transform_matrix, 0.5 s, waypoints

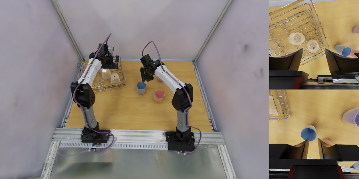R 389 -53 160, 39 17 -90, 24 -97 -8, 33. L 475 209 203, 57 -20 -79, -16 -98 13, 86. Camera -170 16 945, 52 1 -86, 3 -100 0
right matrix: 0.887 0.244 0.392 0.389 0.190 -0.967 0.172 -0.053 0.421 -0.078 -0.904 0.160; gripper: 0.033
left matrix: 0.803 -0.161 0.574 0.475 -0.053 -0.978 -0.200 0.209 0.593 0.131 -0.794 0.203; gripper: 0.086

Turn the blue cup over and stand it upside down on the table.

right matrix: 0.896 0.206 0.394 0.390 0.180 -0.978 0.101 -0.061 0.406 -0.020 -0.913 0.144; gripper: 0.034
left matrix: 0.804 -0.161 0.572 0.475 -0.053 -0.978 -0.201 0.209 0.592 0.131 -0.795 0.202
